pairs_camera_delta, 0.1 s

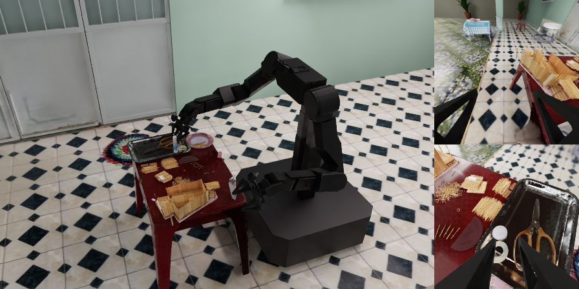R -219 -34 2075, -47 88 -5, -76 -37 54, 40. L 90 230 1601, -88 47 -4, -33 -56 76, 99. Camera 1223, 0 -83 -56

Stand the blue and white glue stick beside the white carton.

R: position x=+1 y=+16 z=-4 rotation rx=+0.1 ry=-0.2 rz=-0.7 grip=-1 | L: position x=+0 y=+0 z=+0 rotation rx=+0.0 ry=-0.1 rz=+0.0
